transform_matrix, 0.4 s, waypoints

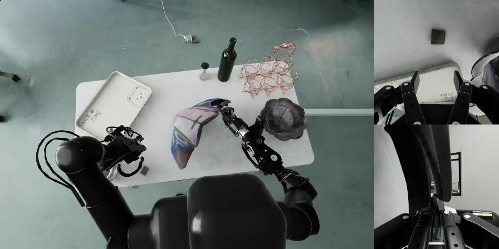R 485 -134 118, 84 44 -30, 33 2 94, 7. L 332 306 127, 30 22 -93, -59 81 0, 60. Camera 74 49 1166, 31 -1 -95, -8 -100 -1
right matrix: -0.421 0.332 0.844 0.485 0.897 0.016 0.441 -0.134 0.133 0.943 -0.305 0.118; gripper: 0.007
left matrix: -0.749 -0.589 0.304 0.332 -0.545 0.808 0.225 0.306 -0.378 0.003 -0.926 0.127; gripper: 0.060

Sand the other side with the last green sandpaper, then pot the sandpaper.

right matrix: -0.426 0.316 0.848 0.488 0.895 0.011 0.446 -0.133 0.132 0.949 -0.287 0.107; gripper: 0.000
left matrix: -0.749 -0.588 0.304 0.332 -0.543 0.809 0.225 0.306 -0.378 0.003 -0.926 0.127; gripper: 0.061
